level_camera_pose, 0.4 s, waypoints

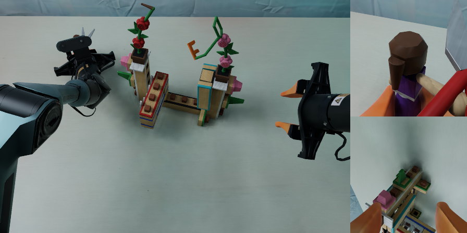R 228 494 288, -26 82 51, -13 49 -86, 53. L -256 681 583, -35 38 86, 93 1 37, 25. Camera 706, 2 88 48, 100 -2 0
R557624322474582551487549414053 L436670396465538586593501537025

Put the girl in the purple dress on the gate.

L439646395472534590591480536000
